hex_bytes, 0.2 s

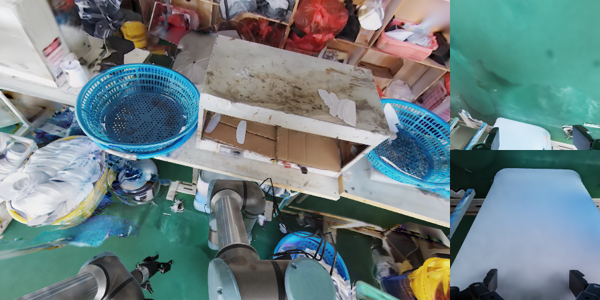R 154 1356 533, 13 71 69, -98 0 19, 88. L -146 1463 199, 48 73 49, -88 35 34, 88. Camera 1703, 11 83 55, 99 -13 0

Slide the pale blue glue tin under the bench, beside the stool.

7A080084A8007F87FF000800800800800800800000
